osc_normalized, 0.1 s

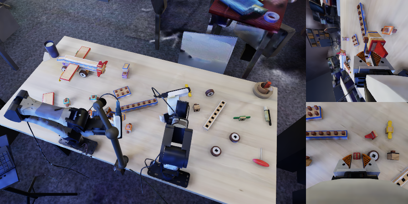R 309 -162 22, 53 36 -76, 57 -82 1, 47. L 163 135 112, 77 -2 -63, -63 -16 -76, 31. Camera -246 -248 1037, 51 17 -85, 32 -95 0

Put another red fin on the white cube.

[0.000, 0.000, 0.000, 0.000, 0.000, 0.000, 0.12, 0.000, 0.000, 0.000, 0.000, 0.000, 0.000, 1.00]
